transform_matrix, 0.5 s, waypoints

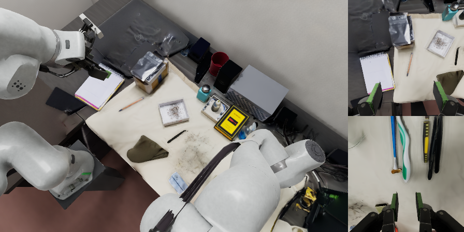R 486 -309 74, -22 3 -97, -13 -99 0, 33. L 344 353 384, 44 -1 -90, -3 -100 -1, 87. Camera 224 -91 987, 24 22 -94, 67 -74 0
right matrix: 0.966 -0.131 -0.224 0.486 -0.129 -0.991 0.027 -0.309 -0.225 0.003 -0.974 0.074; gripper: 0.033
left matrix: 0.897 -0.034 0.441 0.344 -0.033 -0.999 -0.008 0.353 0.441 -0.007 -0.898 0.384; gripper: 0.087

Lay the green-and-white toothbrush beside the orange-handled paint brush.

right matrix: 0.965 -0.144 -0.217 0.482 -0.141 -0.990 0.028 -0.307 -0.219 0.003 -0.976 0.039
